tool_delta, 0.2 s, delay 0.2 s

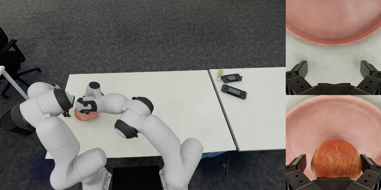R -444 1096 603, -40 91 -1, 5 1 -100, 85. L -590 1124 592, 1 100 -1, 5 -1 -100, 85. Camera 1138, 0 83 55, 100 0 0

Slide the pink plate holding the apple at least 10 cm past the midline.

R506503429499499500500 L526501497500499499500
